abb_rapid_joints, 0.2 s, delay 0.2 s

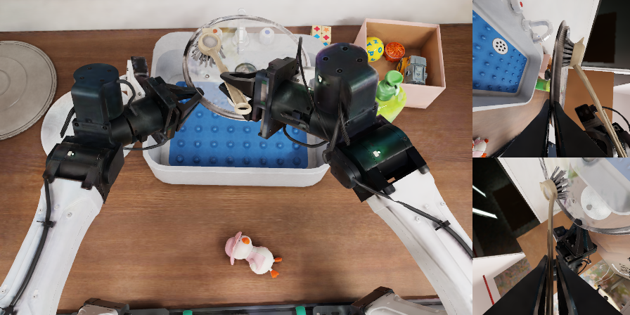R joints 29 79 82 -20 -28 113, 341 16 398, 52 82 -26, -56 10 -82, 14. L joints -11 77 66 -16 38 -71, 373 71 308, 58 -73 -36, 21 -30 93, 6. Camera 31 16 894, 36 -2 -93, -3 -100 1
T_ROB_R: MoveAbsJ [28.5,78.9,81.6,-20.2,-28.3,112.6], vmax, fine, tool0;
T_ROB_R: g_MoveTo 13.5;
T_ROB_L: MoveAbsJ [-11.2,77.4,66.0,-15.7,37.6,-71.1], vmax, fine, tool0;
T_ROB_L: g_MoveTo 5.8;

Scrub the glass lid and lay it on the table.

T_ROB_R: MoveAbsJ [28.2,65.0,80.8,-39.0,-31.9,112.1], vmax, fine, tool0;
T_ROB_R: g_MoveTo 0.0;
T_ROB_L: MoveAbsJ [-11.3,77.1,65.8,-15.6,37.1,-70.4], vmax, fine, tool0;
T_ROB_L: g_MoveTo 0.0;
